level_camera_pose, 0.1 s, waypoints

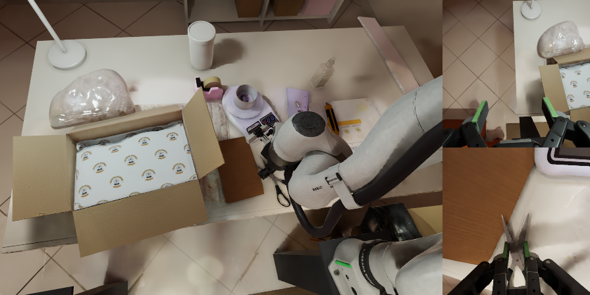R 227 795 253, 0 100 -1, 75 0 66, 27. L -587 397 152, -8 87 48, 99 0 17, 91. Camera 809, 7 92 39, 100 -8 0
R557699313500600499575500566027 L353599288492587548599500517091

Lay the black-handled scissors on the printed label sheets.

R557699313500600499575500566001
